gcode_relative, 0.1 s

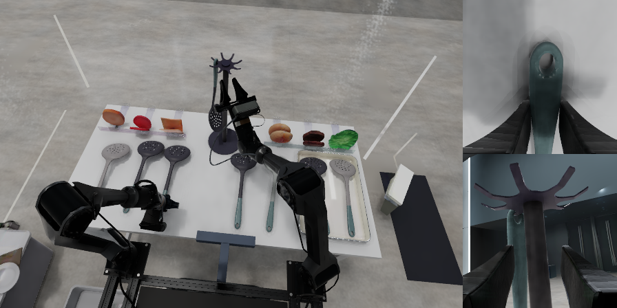R 496 23 354, 73 41 55, 53 -85 -7, 37. L 187 235 16, 26 9 -96, 2 99 10, 22. Camera -133 -40 913, 54 4 -84, 11 -99 3

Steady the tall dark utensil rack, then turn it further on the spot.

T1 G91 G1 X0.4 Y-2.7 Z-5.2 A-2.5 B0.6 C5.2 S38.4
T2 G91 G1 X0.1 Y2.0 Z0.9 A0.8 B0.0 C0.1 S0.0
